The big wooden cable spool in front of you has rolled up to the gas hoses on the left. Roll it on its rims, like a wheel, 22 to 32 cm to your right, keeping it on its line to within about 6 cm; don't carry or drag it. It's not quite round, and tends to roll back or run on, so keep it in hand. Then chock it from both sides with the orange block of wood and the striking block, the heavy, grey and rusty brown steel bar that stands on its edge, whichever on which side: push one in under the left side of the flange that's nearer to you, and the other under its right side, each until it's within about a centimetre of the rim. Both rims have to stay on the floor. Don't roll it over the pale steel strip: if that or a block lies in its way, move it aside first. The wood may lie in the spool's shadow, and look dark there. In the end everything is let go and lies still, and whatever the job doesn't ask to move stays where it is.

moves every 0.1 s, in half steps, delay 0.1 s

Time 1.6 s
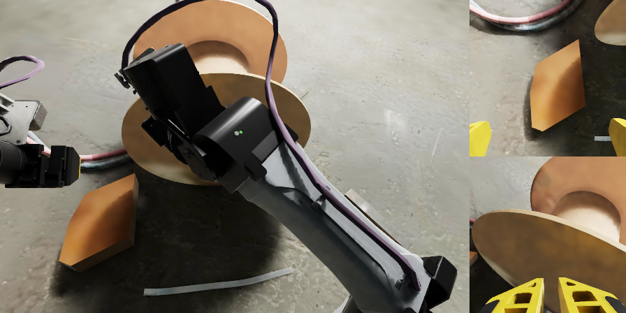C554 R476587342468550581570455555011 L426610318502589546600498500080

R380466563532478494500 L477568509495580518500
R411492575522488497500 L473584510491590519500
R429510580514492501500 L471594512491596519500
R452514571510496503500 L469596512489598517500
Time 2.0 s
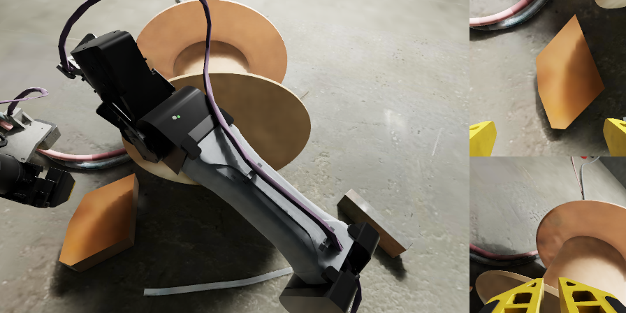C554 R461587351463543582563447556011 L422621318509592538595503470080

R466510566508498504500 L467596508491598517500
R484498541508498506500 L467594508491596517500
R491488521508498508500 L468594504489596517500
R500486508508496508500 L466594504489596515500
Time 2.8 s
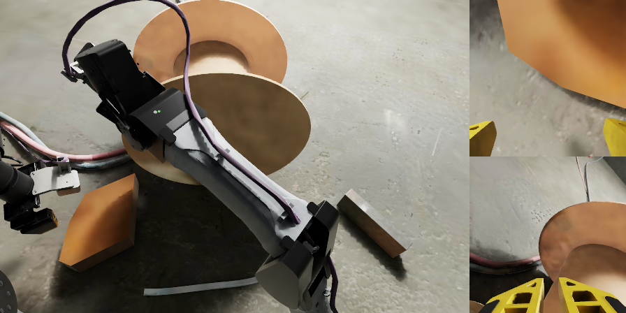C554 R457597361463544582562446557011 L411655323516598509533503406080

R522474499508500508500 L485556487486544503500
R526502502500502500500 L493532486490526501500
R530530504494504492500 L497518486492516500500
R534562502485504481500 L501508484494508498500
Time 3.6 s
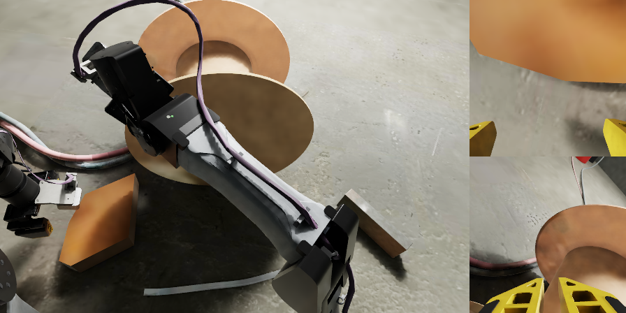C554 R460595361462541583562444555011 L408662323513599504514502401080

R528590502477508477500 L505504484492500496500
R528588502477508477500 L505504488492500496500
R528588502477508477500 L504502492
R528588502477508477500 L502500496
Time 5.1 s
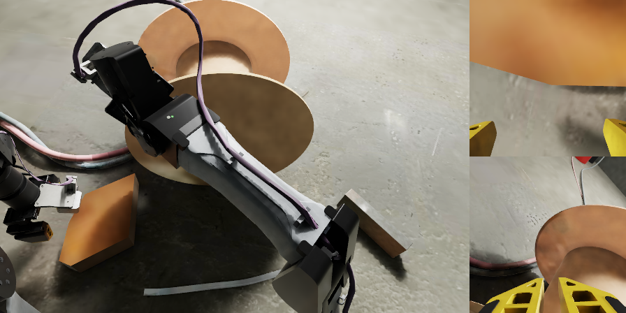C554 R460595361462540583562444555011 L409662321516599499514497401080

R528588502477508477500 L500498502
R528588502477508477500
R528588502477508477500
R528590502477508477500
R544602503469512476500 L496520506504500502500
R562614502463516478500 L491542512506500502500
R584604501459520486500 L495566510
R602598502456526491500 L502586502502498500500
R622592503454530499500 L516572499498500498500
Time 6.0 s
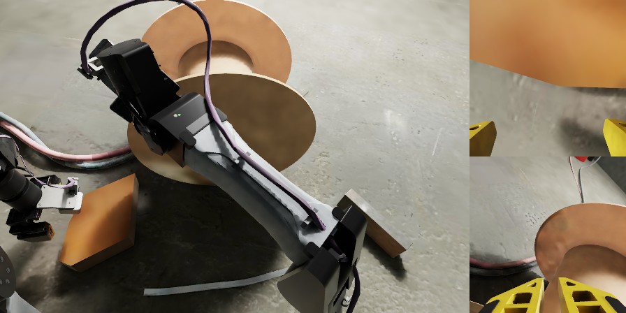C554 R465593361463540584567449554011 L409668322515599501514499401080

R634592500450532503500 L530548500
R644592499447534507500 L540524502498502492500
R647594493445534511500 L550514499499500486500
R645598491445532513500 L560508496499496480500
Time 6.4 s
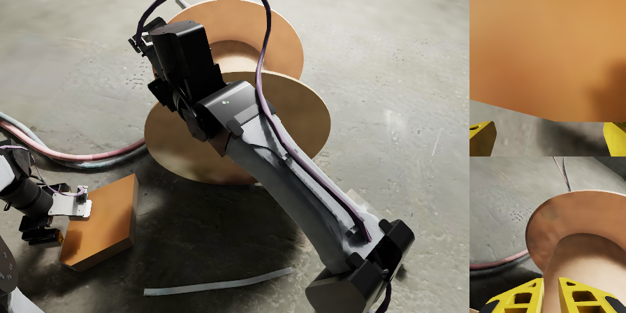C554 R483587365468539587580461546011 L411673321515599500512498401080

R645602487443532513500 L576508495498494474500
R641606486443530515500 L592508498500492472500
R641612484441530514500 L608508498500490470500
R639614482441530516500 L622506503500488466500
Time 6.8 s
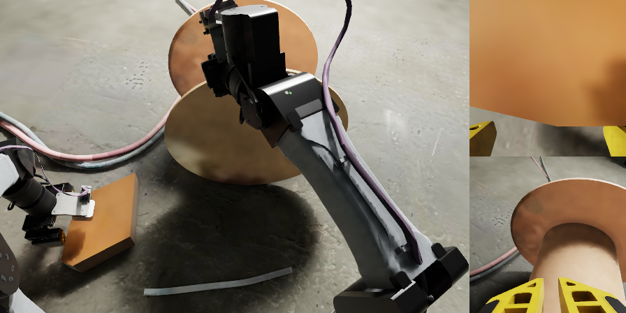C554 R505582368475537589591479535011 L413673322514599499512498401080

R637618482441530518500 L628506506502486464500
R635622482441528522500 L636506510502486460500
R635626482440528524500 L639504514507486456500
R633630482442528527500 L639500518509488452500
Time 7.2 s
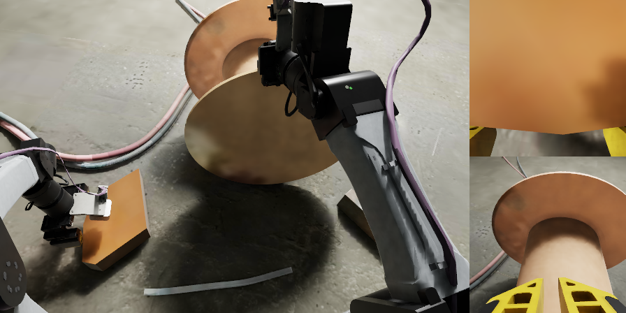C554 R531578370483536592598498519011 L424673322516599498514496401080

R631634482442528529500 L639498522511488449500
R627638482442528531500 L641494524513490447500
R625640483444528535500 L641492524513492445500
R627646486444528537500 L641490522513494445500
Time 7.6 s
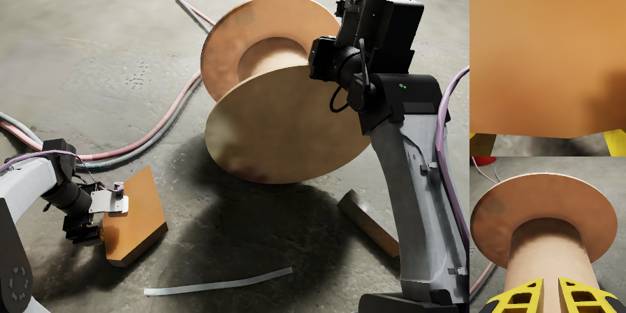C554 R555578372492535593599515502011 L436674324526597502519497402080

R625650487446528539500 L639488522511494447500
R615654489448526539500 L637486522511496451500
R605656490449524541500 L635482524513496455500
R583656491450518539500 L633482526513496457500
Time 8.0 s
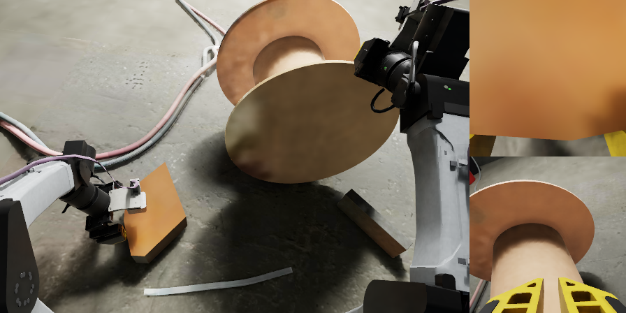C554 R575579373501535594595529488011 L447675326535594505521497402080

R569658492450514535500 L629482526512496459500
R549656491448510531500 L627480526512498461500
R535656490448506527500 L627478524512498461500
R517652489449502523500 L625476526512498463500
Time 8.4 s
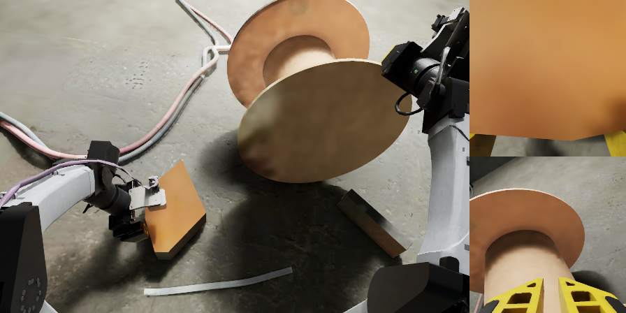C554 R590581373507534594589540479011 L460675328542591507524497403080

R503650488449500519500 L622476529514498463500
R489646487447496517500 L622474529514498463500
R485646487447496517500 L620476531514498465500
R485646487447496517500 L620476531514500469500
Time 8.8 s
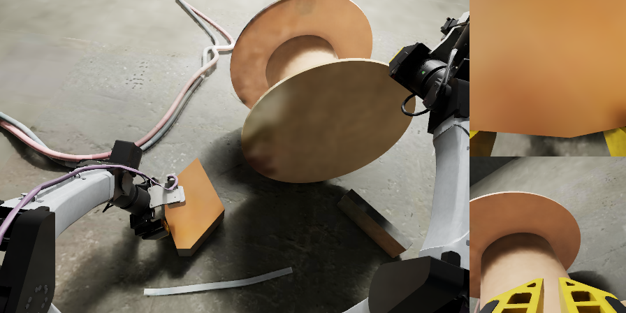C554 R592582373508534594589541477011 L472674330546588510527497404080

R485646487447496517500 L622478533512500471500
R485646487447494517500 L620480535512500473500
R485646487447494517500 L622478539512500475500
R485646487447494517500 L624474543516502475500
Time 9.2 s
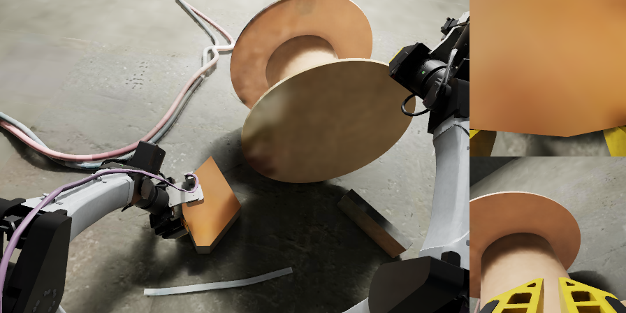C554 R592582373508534594589541477011 L483675330547588511530496405080

R485646487447494517500 L625472546518504475500
R485646487447494517500 L620470545518504475500
R485646487447494517500 L614468545518504475500
R485646487447494517500 L606468544518504475500
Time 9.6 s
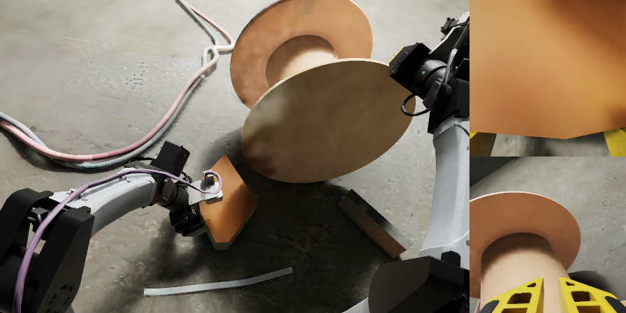C554 R592582373508534594588541477011 L493675332547588511531495405080

R485646487447494517500 L604468544520506473500
R485646487447494517500 L602468544520506473500
R485646487447494517500 L602468544520506473500
R485646487447494517500 L600466542522508473500
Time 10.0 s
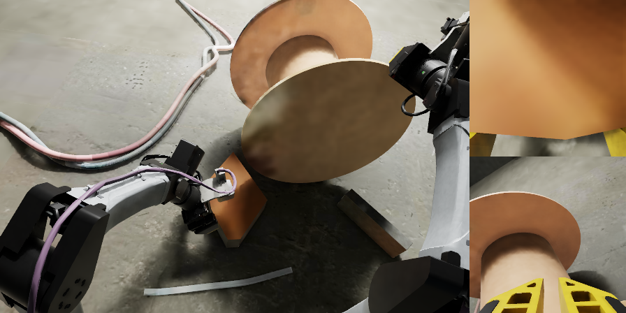C554 R592582373508534594589541477011 L498675334547588511533495406080

R485646487447494517500 L598466540522510473500
R485646487447494517500 L586464537522510475500
R485646487447494517500 L576466537522510475500
R485646487447494517500 L570464534522510473500
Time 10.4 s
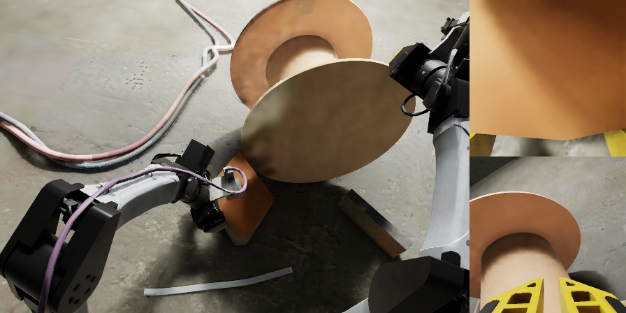C554 R592582373508534594589541477011 L503675335546588512534495406080

R485646487447494517500 L566464532522510473500
R485646487447494517500 L566464532522512475500
R485646487447494517500 L566464532522512475500
R485646487447494517500 L566464532522512475500
R485646487447494517500 L566464532522510475500
R490610495461496512500 L566464532522510473500
R498574504474498504500 L566464532522512473500
R502542504482498501500 L566464532522512475500
R508512506490498497500 L566464532522512475500
R516498493488490495500 L566464532522510475500
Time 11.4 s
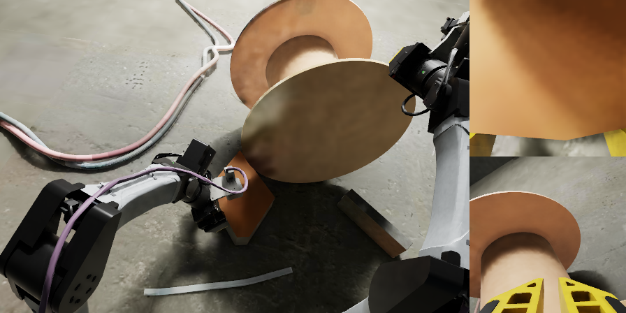C554 R592582373508535593588540477011 L503675335546588512534495406080

R525482481488484493500 L566464532522510473500
R534484432491470487500 L566464532522512473500
R535490390493460482500 L566464532522512475500
R530528364489450477540 L529482514511506487500
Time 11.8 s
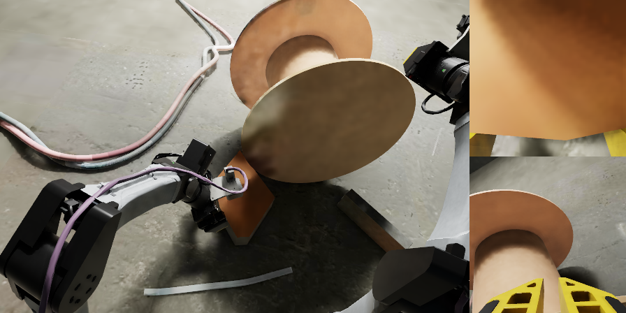C554 R601581367504540591591536480011 L503675335546588512534495406080

R517548357490444473540 L492502498500500500500
R503584376488436471540 L473492484498502500500
R500610396486432469531 L454480471496504502500
R497632412486430469522 L432454458496506502500
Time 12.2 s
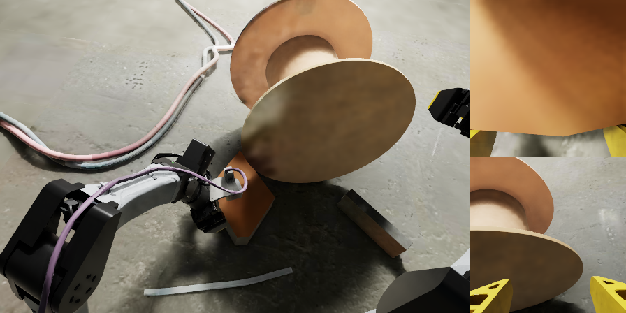C554 R609590347494548588597525493066 L501676334545589510534494406080

R499640420486432471507 L423432447496508500500
R505648424484432473500 L419404441496508496500
R508650426484432473500 L420390433494508496500
R509650424483434475500 L424388435496508496500
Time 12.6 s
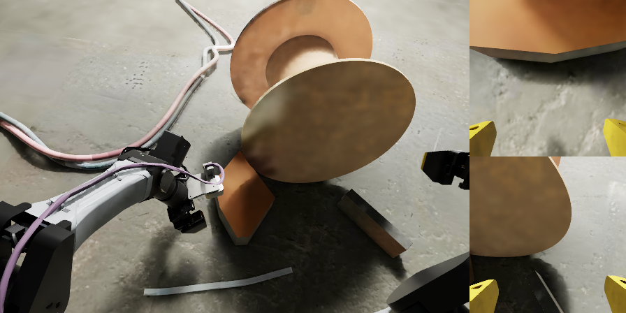C554 R614613333478559577598513518080 L488664329544589510534494406080

R509648420483434475500 L431386444498508496500
R511646419483436475500 L452402467504506494500
R517650417481438475500 L467422484506504492500
R515646419479442479500 L487456489504506494500
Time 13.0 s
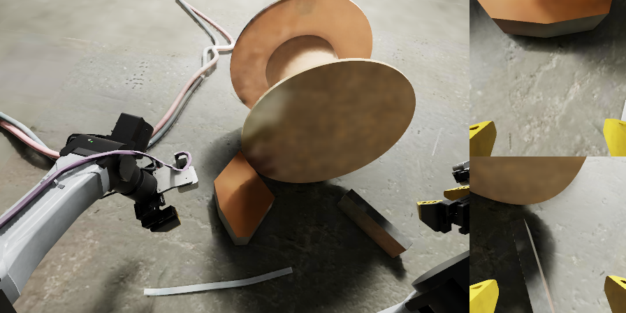C554 R620639320466571562589502546080 L476645323545589512535495406080

R513640423479446483500 L498480492502506494500
R504606438485460491500 L506488496502506494500
R497578454488472499500 L508490500504504494500
R492542471494482502500 L508488502506504494500
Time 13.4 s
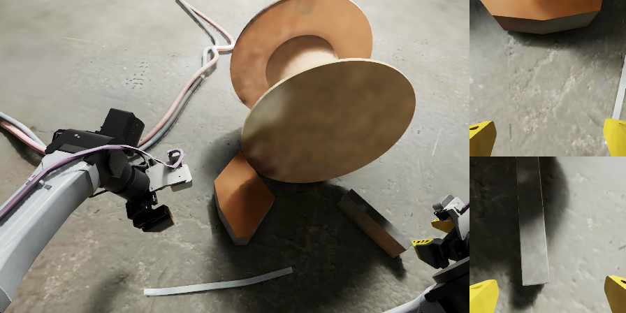C554 R624656311461578548579501561080 L475644322545589510534493406080

R487522485496488504500 L508488506506502494500
R483510491498494508500 L508488506506502494500
R483508491497496510500 L506490506506502496500
R480506493497498512500 L504490506506500496500
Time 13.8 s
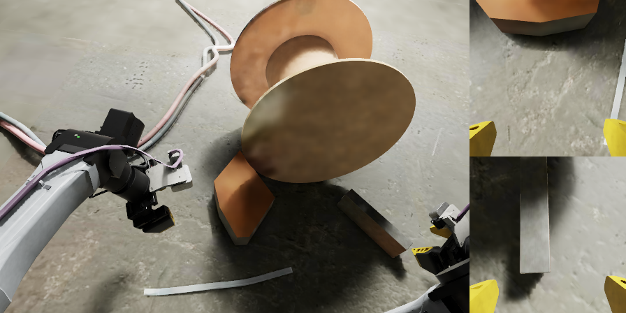C554 R625659309462580546576499565080 L475643322546588510533493406080

R480506493497498512500 L502494506
R480506493497498512500 L502498504
R482504493497498512500
R486500495498500508500
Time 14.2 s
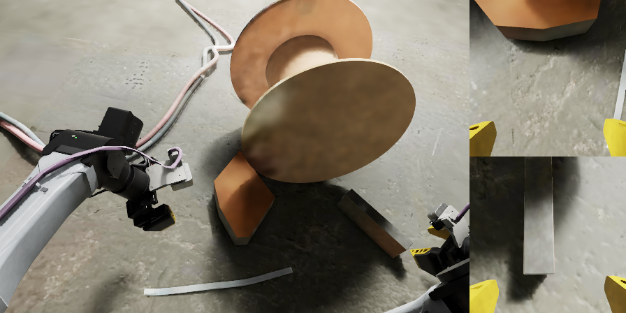C554 R624660309459580545575501566080 L476642323547587512533495406080

R492498498
R498496500 L498504498
L498504498
L498504498
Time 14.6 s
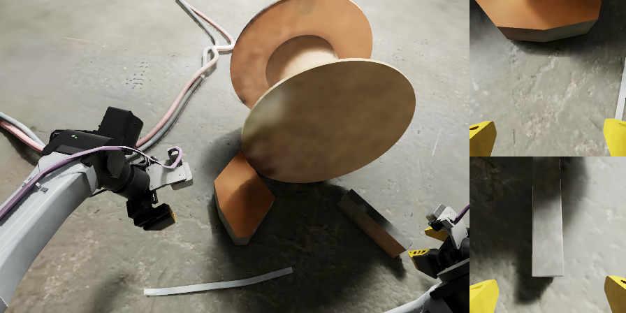C554 R622661308457579543575504566080 L476642323548587512533496406080

L498504498
R502498502 L498504498
L498504498
L498504498
hold
L500504498
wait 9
R499520510502500496481
R499540520504502494481
R492562530504502494489
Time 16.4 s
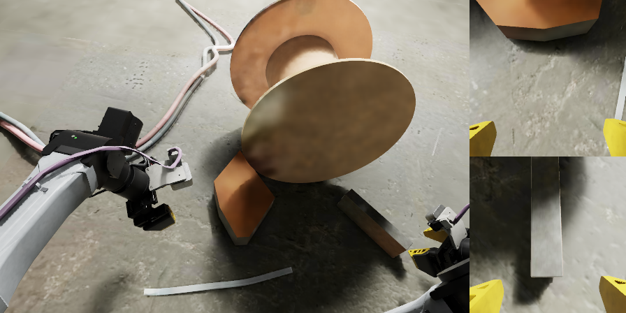C554 R622664308457579544576504565062 L476642323547587512533495406080

R492572538504502492500
R484570537502500496500
R480566529500500500500
R491544519
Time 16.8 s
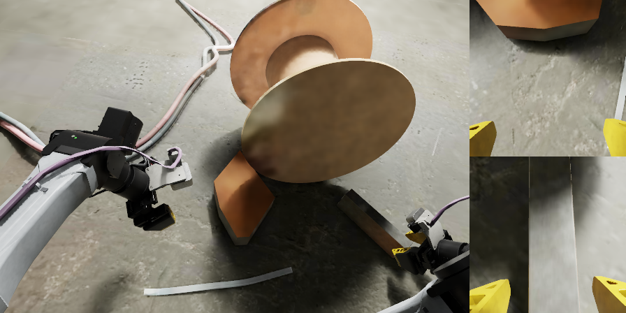C554 R617673312458579544575504566062 L476642323547587512533495406080

R497530512
R502518508
R500514506
R498514504500500502460
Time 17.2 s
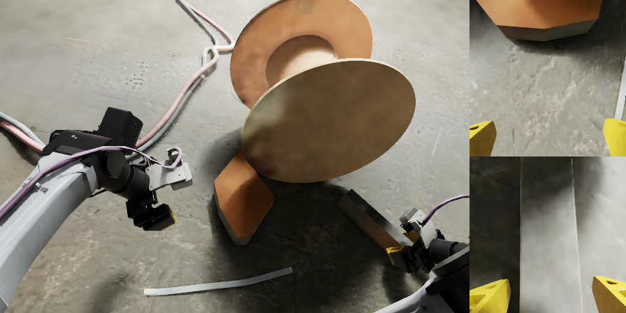C554 R617675313459580545576503565062 L476642323547587512533495406080

R496514504500500504460
R496512502500498504475
R498512504500498502488
R498512504500498502488
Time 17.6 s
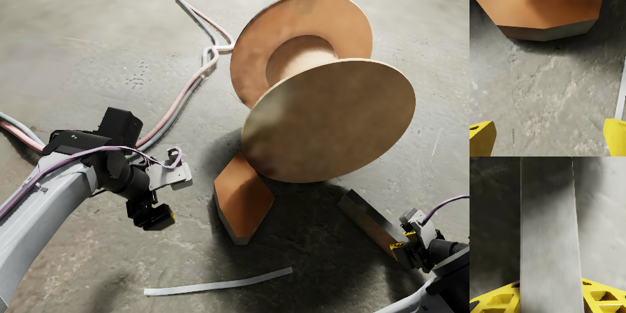C554 R617676313459580545576503565030 L476642323547587512533495406080

R498512504500498502488
R498512504
R498512504
R498512504
R498512504
R498512504
R498512504
R498512504
R498512504
R515476523514504499490
R531440544528510494490
R546398567541514484490
R561358590553518477490
R564354594554524475490
R568352596554530475490
R574348597554534471490
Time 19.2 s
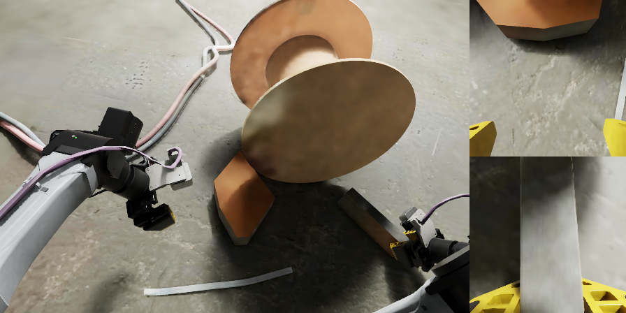C554 R618675315461580545578503562030 L476642323547587512533495406080

R577344593556538471490
R575338589556538471490
R577332587556538467490
R583328589558540465490
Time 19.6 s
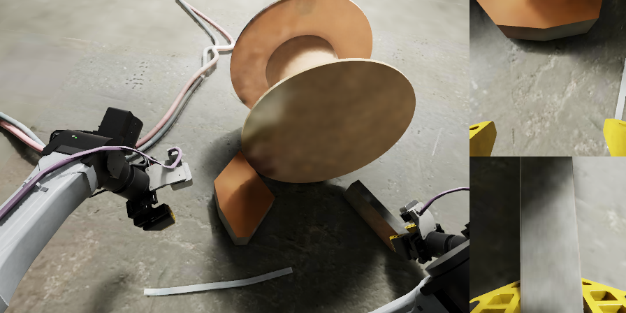C554 R619675318468582548585502553030 L476642323547587512533495406080

R589324591560540462490
R594318596563542460490
R598314598565542458490
R602306604569542454490
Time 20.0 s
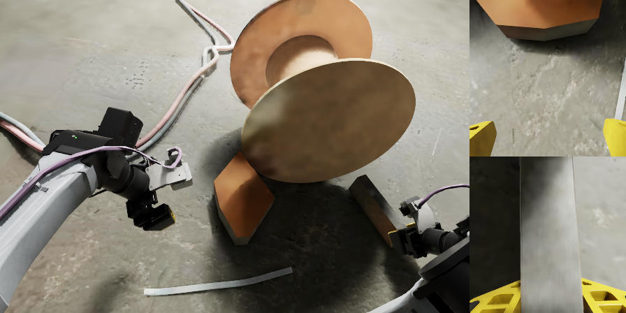C554 R620675320476583551592503538030 L476642323547587512533495406080

R604298608571542452490
R601290618573540450490
R599280628577538449490
R580276641579530451490
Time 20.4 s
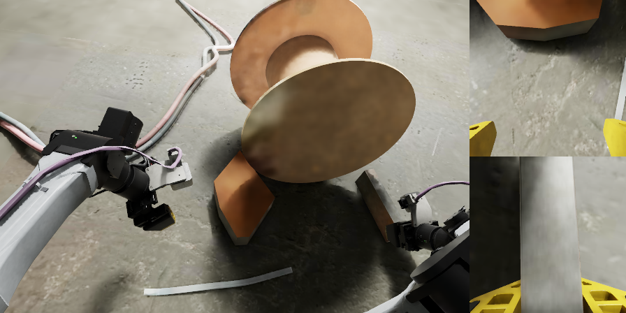C554 R619675325486583553598504519030 L476642323547587512533495406080

R561272654583522453490
R534274660585510459490
R508278669586498463490
R492282670586488465490
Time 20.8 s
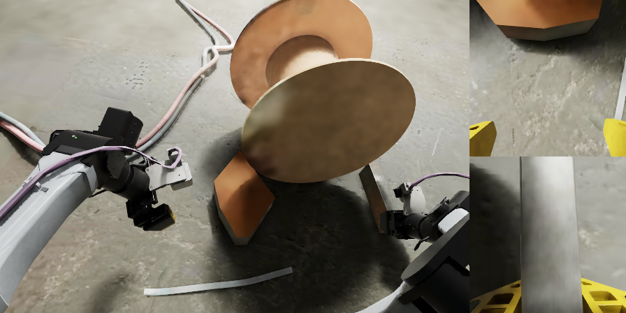C554 R617675331493584554600505505030 L476642323547587512533495406080

R480284671586480467490
R472284669586474467490
R468284666586470469490
R468284660588468469490
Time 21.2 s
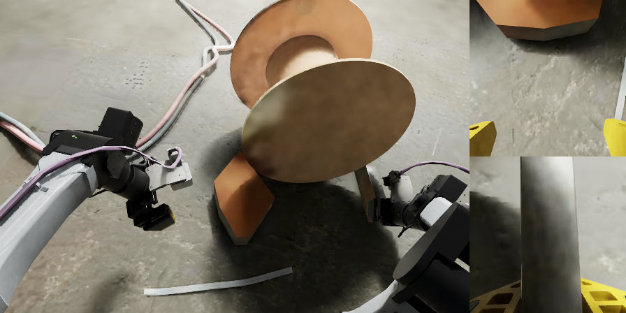C554 R611674339494584554600507501030 L476642323547587512533495406080

R470282659590466467490
R475284655592466467490
R477284653594466468490
R473282653594464468490
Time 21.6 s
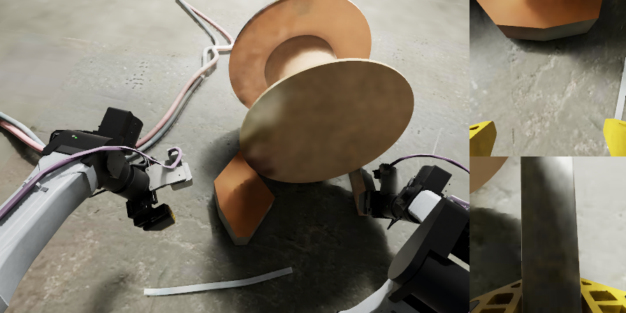C554 R607674343494584555600507501030 L476642323547587512533495406080

R471282653594464470490
R469280654596462470490
R464276660600460468490
R463288654600460468490
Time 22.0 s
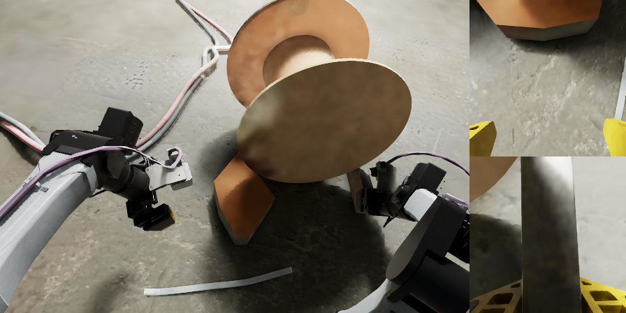C554 R605674344495583555600506500030 L476642323547587512533495406080

R463300644602458470490
R474322633592464473490
R485344621580470475490
R494386596559480482490
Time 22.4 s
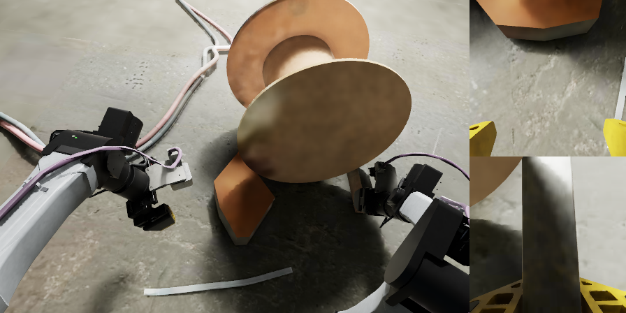C554 R605674345498581558600504498030 L476642323547587512533495406080

R504428570541490486490
R500472538521496491490
R496518504500502498490
R496516506
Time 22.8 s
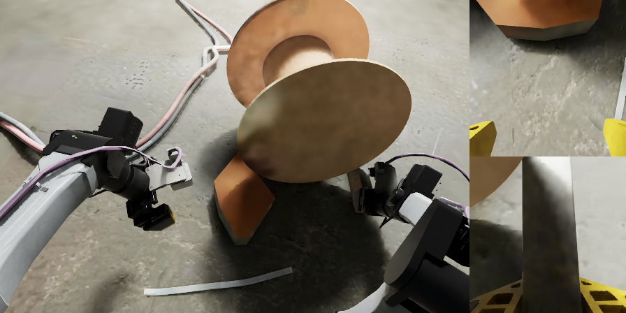C554 R605674345499581559600503498030 L476642323547587512533495406080

R496514508
R496514508
R496514508
R496514508
R496514508
R496514508
R496514508
R498508504
R500500500500500500490
R500502500500500500540
R500502500500500500540
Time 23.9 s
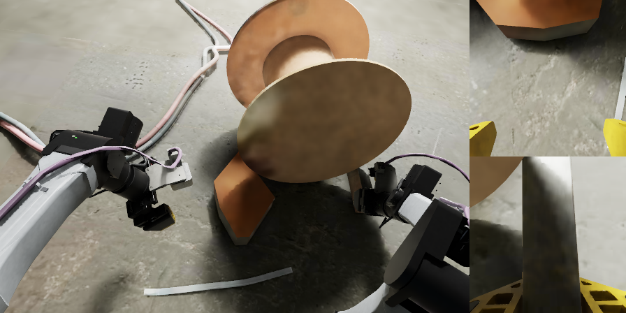C554 R605674345498581559600504498042 L476642323547587512533495406080

R502500500500500500528
R506496502
R508494504
R510492507502500494500
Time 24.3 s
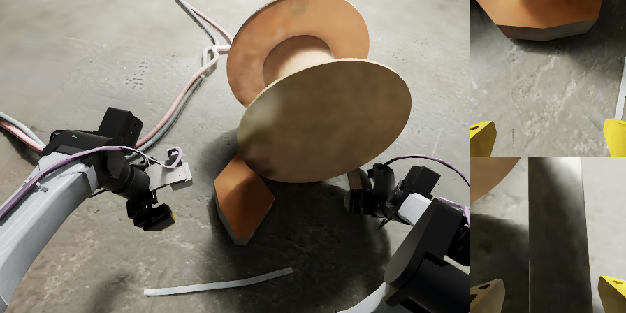C554 R604675344496582558600506498070 L476642323547587512533495406080

R510492507502500494500
R505474488500500496500
R498456468496498500500
R493424445
R492394431498496500500
R492376425
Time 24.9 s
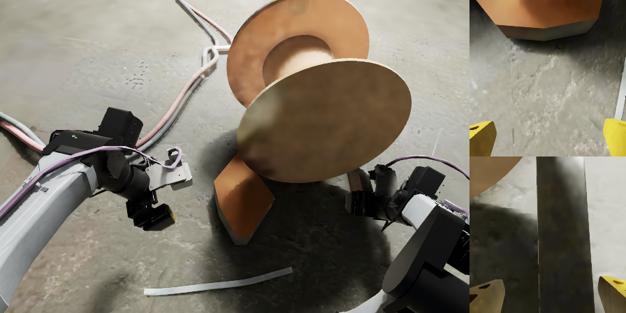C554 R603668338496583556600507498070 L476642323547587512533495406080

R491374423500494502500
R491374423500494502500
R491376421
R496394438502496498500
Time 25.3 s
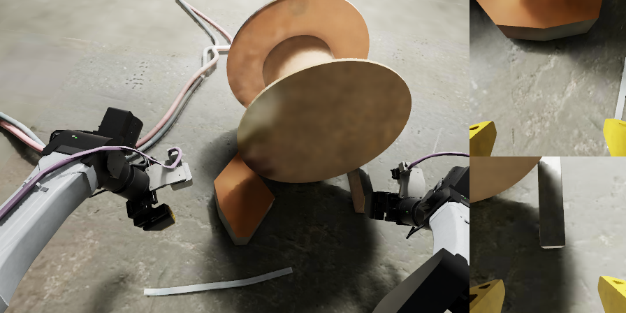C554 R605649327497582557600506497070 L476642323547587512533495406080

R501410454504498494500
R496446472504496496500
R495466486
R494478492
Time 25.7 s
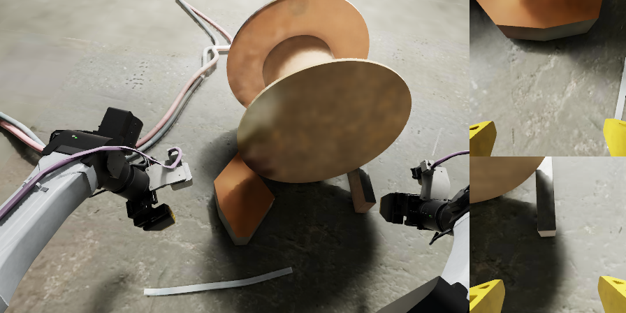C554 R605641322497582558600505497070 L476642323547587512533495406080

R496476498
R500476498504498496500
R500476500504498494500
R502476500504498494500
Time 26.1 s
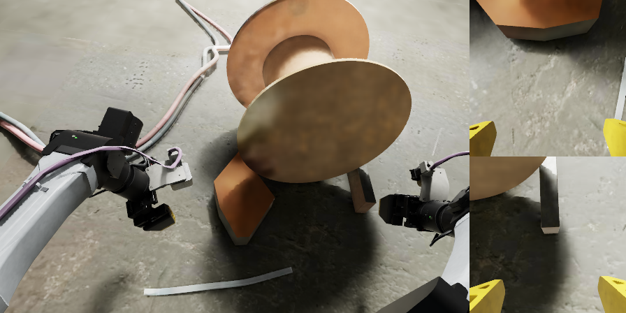C554 R605641322496582557600506498070 L476642323547587512533495406080

R502482500
R502490500
hold
hold
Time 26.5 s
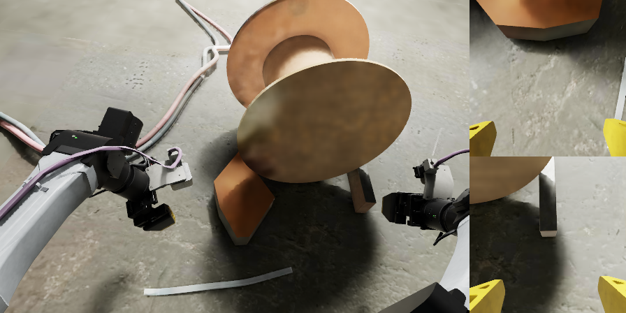C554 R605638322498581559600503499070 L476642323547587512533495406080

hold
hold
hold
hold
